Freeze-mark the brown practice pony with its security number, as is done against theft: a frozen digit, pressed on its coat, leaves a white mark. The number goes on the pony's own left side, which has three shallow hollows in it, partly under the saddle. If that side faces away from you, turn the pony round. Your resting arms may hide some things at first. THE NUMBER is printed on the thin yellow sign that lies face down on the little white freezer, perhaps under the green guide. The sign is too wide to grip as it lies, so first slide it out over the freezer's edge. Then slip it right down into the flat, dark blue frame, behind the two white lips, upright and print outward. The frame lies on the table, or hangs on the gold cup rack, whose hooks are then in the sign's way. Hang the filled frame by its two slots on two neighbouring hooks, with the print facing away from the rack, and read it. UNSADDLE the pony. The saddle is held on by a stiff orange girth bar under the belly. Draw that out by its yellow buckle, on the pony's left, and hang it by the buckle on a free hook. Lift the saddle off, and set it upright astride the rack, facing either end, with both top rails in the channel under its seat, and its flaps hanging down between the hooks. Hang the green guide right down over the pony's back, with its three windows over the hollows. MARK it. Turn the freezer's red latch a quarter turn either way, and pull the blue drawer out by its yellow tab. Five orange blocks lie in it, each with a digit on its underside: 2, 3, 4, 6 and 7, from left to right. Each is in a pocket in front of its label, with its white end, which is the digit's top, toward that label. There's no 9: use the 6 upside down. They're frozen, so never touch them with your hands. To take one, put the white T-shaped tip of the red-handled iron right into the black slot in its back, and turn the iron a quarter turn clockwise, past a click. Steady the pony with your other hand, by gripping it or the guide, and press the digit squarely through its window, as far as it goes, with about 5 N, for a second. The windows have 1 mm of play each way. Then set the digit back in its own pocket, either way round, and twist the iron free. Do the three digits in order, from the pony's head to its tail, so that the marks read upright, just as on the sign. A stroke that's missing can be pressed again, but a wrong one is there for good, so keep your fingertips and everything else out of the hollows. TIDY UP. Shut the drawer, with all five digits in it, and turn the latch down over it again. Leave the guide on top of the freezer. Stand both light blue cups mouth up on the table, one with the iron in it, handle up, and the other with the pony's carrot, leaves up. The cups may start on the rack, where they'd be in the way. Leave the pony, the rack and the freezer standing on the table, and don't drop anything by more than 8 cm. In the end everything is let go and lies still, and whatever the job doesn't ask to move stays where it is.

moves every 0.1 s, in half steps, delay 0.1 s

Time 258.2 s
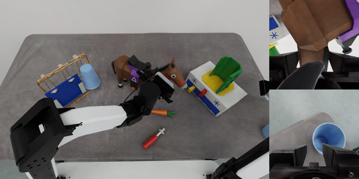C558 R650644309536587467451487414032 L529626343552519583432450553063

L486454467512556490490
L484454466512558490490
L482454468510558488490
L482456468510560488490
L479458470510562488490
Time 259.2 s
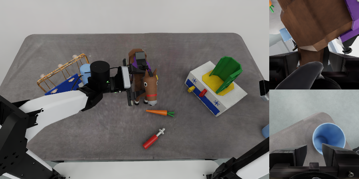C558 R650644309536587467451487414032 L514623334597516517492454588063

L496490487512524492490
L502498490509512494490
L503506494507506495490
L503512496505504495490
L503506496
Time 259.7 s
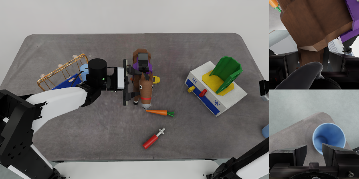C558 R650644309536587467451487414032 L513626333599513508500450587063

hold
hold
hold
hold
hold
hold
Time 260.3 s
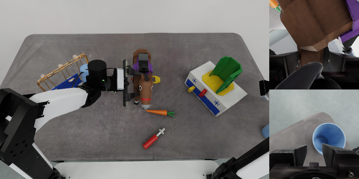C558 R650644309536587467451487414032 L513626333599512508499450587063

L502502498500500500525
L502500498500500500525
L502502500500500502521
L497506504
L495504503
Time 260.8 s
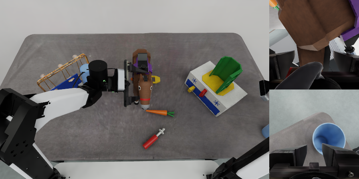C558 R650644309536587467451487414032 L514626332599512507500449586086

L497502504
hold
L467496500
L433492498
L417492499486488499500
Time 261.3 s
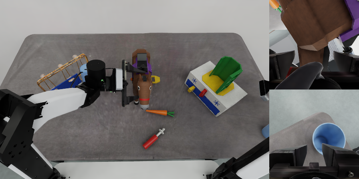C558 R650644309536587467451487414032 L510625333599512508499450586086

L421494497472476499500
L434496506449456490500
L446498518434440484500
L452496526426432472500
L454492530427432464500
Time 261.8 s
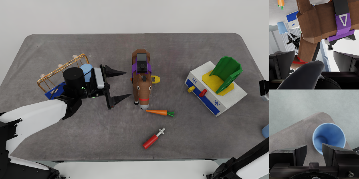C558 R650644309536587467451487414032 L493625333593513533470480593086

L458488529430434452500
L458486529433436443500
L458482527439440434500
L458480527444442429500
L458478527450446421500
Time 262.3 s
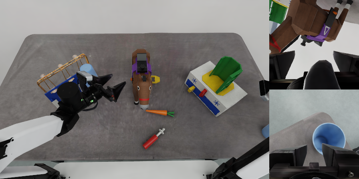C558 R650644309536587467451487414032 L483623339569508572435551557086

L456478526455448416500
L457480524460452411500
L457484522464454408500
L457488521469456405500
L458490519473456403500
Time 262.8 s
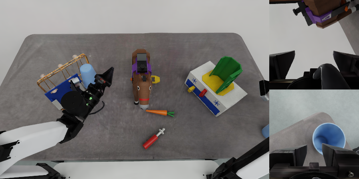C558 R650644309536587467451487414032 L474621344539499592473595513086

L458496519480458401496
L458500519484458399500
L460504517491460399500
L460510517495460397500
L463524515501458398500
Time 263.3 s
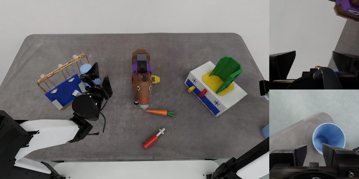C558 R650644309536587467451487414032 L466624349505495600545589503083

L463534513505456399500
L461548511513454401500
L461558511518452402500
L462568507522454413500
L464572506525456421500
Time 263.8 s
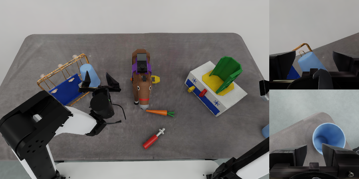C558 R650644309536587467451487414032 L460635352469497595586542529083

L469566500524462439500
L474558499521468453500
L482532497513482474500
L491512496506492489500
L494500497
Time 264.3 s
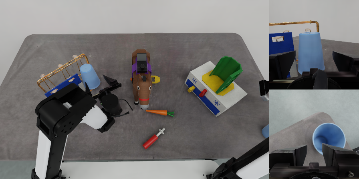C558 R650644309536587467451487414032 L455647353447500585585504553083

L496502497
L496502497
L496502497
L498502498
hold
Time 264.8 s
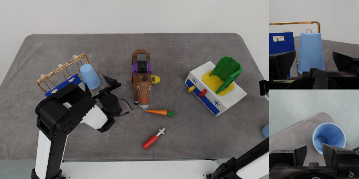C558 R650644309536587467451487414032 L455647353447499585585503553083

hold
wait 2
L489500516500490500495
L478498529500482500495
L479500527498482502500
L482502521495488503500
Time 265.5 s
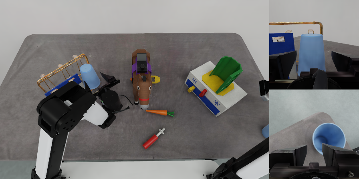C558 R650644309536587467451487414032 L453647356441499581581502559078

L484502519497490504500
L482502519498492502500
L490500512498494502500
L492500511
L492498511500496500500
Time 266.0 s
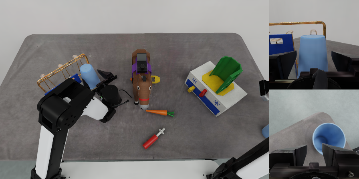C558 R650644309536587467451487414032 L449647360435500576576503565078

L488500512
L490502512500496502500
L490502512498496502500
L495500507
L497498504
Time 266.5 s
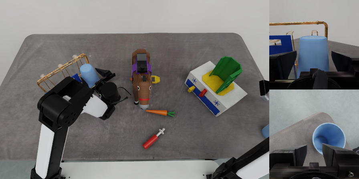C558 R650644309536587467451487414032 L447648362433500574574504567078

L502496502500500500460
L502496502500500500460
L502496502500500500460
L502496502500500500460
L500496502502500498460
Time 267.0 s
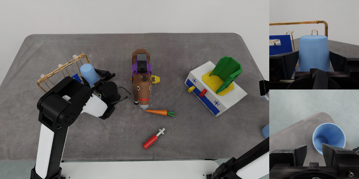C558 R650644309536587467451487414032 L447648362433500574574505567067

hold
hold
hold
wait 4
R460484507513494505505 L502470502
R418468513526490511505 L501440504
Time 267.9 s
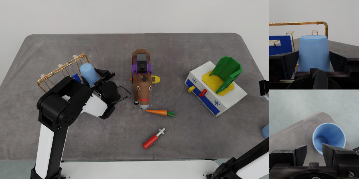C558 R648644309536588468452489413034 L447646363433500574574503567067

R383462519537486517508 L501416506
R371468515541486522506 L499414506
R363480513542484526509 L497412506495500503490
R361484515543484530507 L497412506495500503490
R359494516544482535509 L502420498482506519490
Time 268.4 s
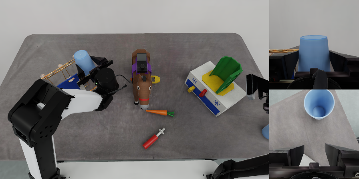C558 R618635313523597502464510407047 L446623364432499573573501568067

R358498518546480539506 L507430493469512535490
R357500524545476543509 L514458488458518553490
R356500530544474545506 L521480486452520562490
R357496534544474549509 L523496484448520570490
R357492538543472553506 L525496484450520570490
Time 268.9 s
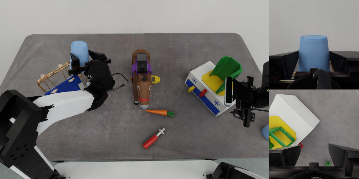C558 R587634316491594532475529408058 L448613361440498580573539556067

R357484545540468556509 L525506484454518573490
R359476547538466558506 L527512485456516573490
R361468547533462561509 L527518485455514575490
R361462545531460561506 L527520485457514575490
R362458541525456560509 L529530485459514576490
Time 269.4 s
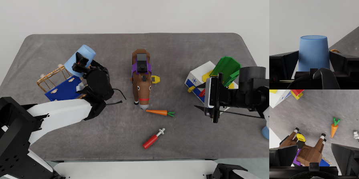C558 R555631325444569546483545412072 L452615357451498587543586526067

R363456537523454559507 L531536485459514576490
R368462530518452556509 L534542484461514578490
R376466522515452552505 L536548484461514578490
R400472512511458541505 L536552482463516579490
R422476506511464530500 L536556480463516579490
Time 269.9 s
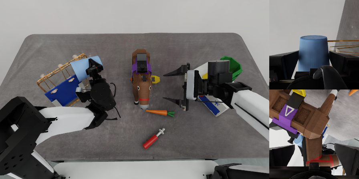C558 R524625331409533524495550414084 L458623352460500592491599496067

R458480504509480518500 L537562478465514579490
R484486501506492509500 L537564476467514579490
R498488502 L533564474469516580490
R500494500 L532564471469518580490
R500496498 L533568467471518580490
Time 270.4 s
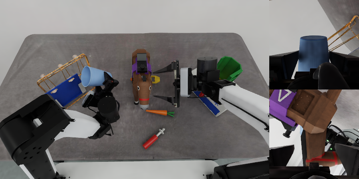C558 R517622332404522514500553415086 L466637347470504595436573477067

R500494498 L533570465473518580490
R500496498 L529570463475518579490
L525568462475518577490
L519558465479518567490
L514548468485516558490
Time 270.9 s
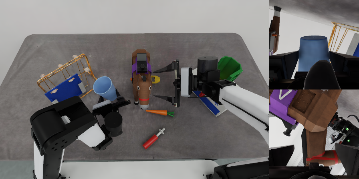C558 R517622332403522514500554416086 L473654338480510598403515479067

L508526481492510533490
L506510491497504514490
L503502496
hold
L498502498
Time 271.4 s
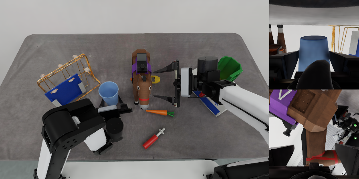C558 R517622332403522514500554416086 L474657336483511598401501483067

L498504498
hold
hold
hold
hold
